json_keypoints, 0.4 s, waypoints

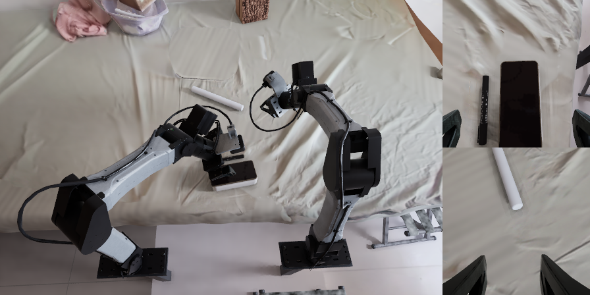R 479 -177 148, 49 48 -72, 69 -73 -1, 47. L 263 -28 166, 13 -60 -79, -99 -15 -5, 98. Camera -116 -9 889, 50 0 -87, -4 -100 -3
{"right": {"points": [419.8, -234.8, 234.9, 456.1, -152.6, 148.5, 502.2, -201.7, 147.5]}, "left": {"points": [247.4, 44.9, 260.0, 204.4, -36.1, 162.8, 320.7, -19.0, 168.3]}}

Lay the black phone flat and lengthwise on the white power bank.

{"done": true}
